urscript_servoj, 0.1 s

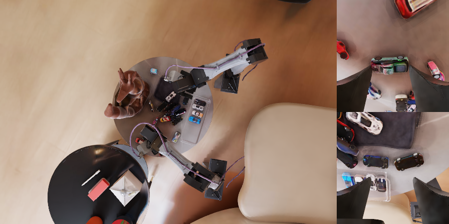R joints 30 85 58 -49 5 39, 233 -163 89, 25 6 -97, -16 -98 -10, 77. L joints -28 118 84 -50 -12 -70, 350 131 24, 18 15 -97, 68 -73 2, 66. Camera 300 26 1290, 2 -4 -100, -99 -16 -1
servoj([0.5323, 1.4777, 1.0152, -0.8614, 0.0805, 0.6894]) # right
rq_move(29) # right
servoj([-0.4805, 2.0629, 1.4682, -0.8778, -0.2179, -1.2231]) # left
rq_move(60) # left

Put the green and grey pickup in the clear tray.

servoj([0.5315, 1.4721, 1.0105, -0.8724, 0.0907, 0.6975]) # right
servoj([-0.4838, 2.0258, 1.4655, -0.8964, -0.2298, -1.2244]) # left
rq_move(177) # left
